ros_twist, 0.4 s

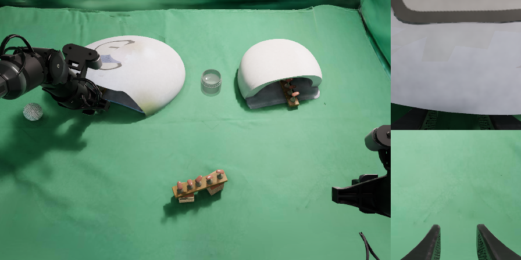R 200 -286 152, 49 -2 -87, -1 -100 1, 29. L 453 221 20, 32 -12 -94, -36 -93 -1, 33. Camera -1 -13 681, 50 0 -86, -1 -100 0

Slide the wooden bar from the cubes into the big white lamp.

right_twist: {linear: {x: 0.000, y: 0.000, z: 0.000}, angular: {x: 0.00, y: 0.00, z: 0.00}}
right_gripper: {position: 0.030}
left_twist: {linear: {x: -0.072, y: 0.001, z: 0.039}, angular: {x: -0.02, y: -0.02, z: -0.06}}
left_gripper: {position: 0.034}
